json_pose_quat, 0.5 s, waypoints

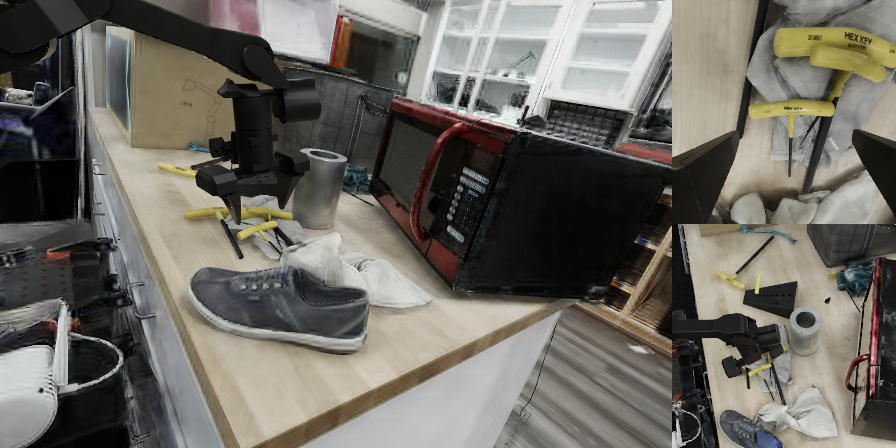R 515 -59 72, 19 0 -98, 97 17 18, 86. Camera 247 -587 306, 60 71 -37, 80 -57 19
{"arm": {"position": [0.515, -0.059, 0.072], "rotation": [0.072, 0.642, 0.761, 0.060], "gripper": 0.086}}

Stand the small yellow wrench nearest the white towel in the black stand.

{"arm": {"position": [0.519, -0.048, 0.040], "rotation": [0.067, 0.642, 0.762, 0.052]}}
